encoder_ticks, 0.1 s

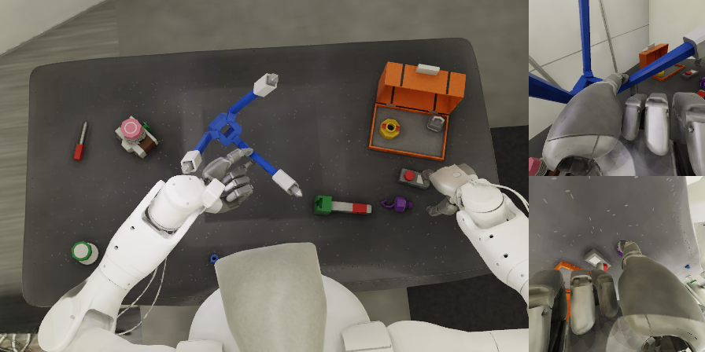R joints 68 -92 -4 105 -102 11 -1, 352 -404 62, -11 6 -99, -99 10 11, 52, tips -53 -67 198, -50 -127 197, -23 -77 97, -4 -81 91, 15 -88 82. L joints 34 -41 48 110 36 -49 -29, 459 15 214, 57 -81 15, -29 -37 -88, 14, tips -41 86 194, -40 108 193, -21 75 100, -1 76 94, 18 83 84. Camera 75 26 1538, 24 -2 -97, -10 -100 0
2826,996,2000,3241,888,2175,2036,52,-53,-67,198,-50,-127,197,-23,-77,97,-4,-81,91,15,-88,82,2440,1578,2596,3299,2462,1488,1716,14,-41,86,194,-40,108,193,-21,75,100,-1,76,94,18,83,84

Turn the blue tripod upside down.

2826,996,2000,3241,888,2175,2036,53,-53,-67,198,-50,-127,197,-23,-77,97,-4,-81,91,15,-88,82,2454,1591,2611,3301,2569,1404,1747,0,-41,86,194,-40,108,193,-21,75,100,-1,76,94,18,83,84
